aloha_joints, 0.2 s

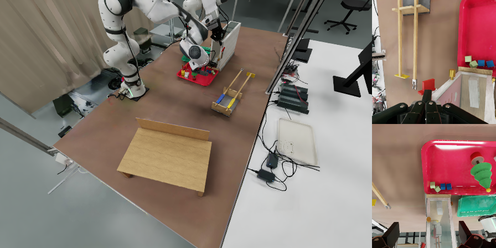R joints -9 9 30 -129 65 133 60, 490 -188 219, -3 76 -65, -100 -4 1, 88. L joints -25 17 -30 -105 42 130 14, 492 32 281, 46 1 -89, -89 1 -46, 0. Camera 846 -1158 864, -30 51 -81, 87 48 -2
[-0.432, 0.300, -0.528, -1.840, 0.725, 2.275, 0.248, 0.00, -0.161, 0.161, 0.520, -2.248, 1.136, 2.319, 1.044, 1.00]

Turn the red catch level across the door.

[-0.444, 0.346, -0.524, -1.767, 0.746, 2.269, 0.271, 0.00, -0.161, 0.161, 0.520, -2.248, 1.136, 2.319, 1.044, 1.00]
